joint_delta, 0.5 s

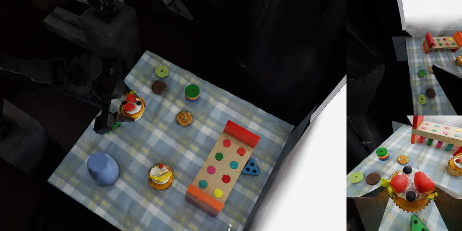R joints 40 83 39 5 9 7, 316 -18 91, 69 37 -62, 48 -88 0, 62. L joints -1 71 74 -44 1 1, 355 241 274, 75 -4 -65, -4 -100 1, 86. Camera 625 -284 932, -22 33 -92, 83 55 0

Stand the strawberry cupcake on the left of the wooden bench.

R435580607479425441494
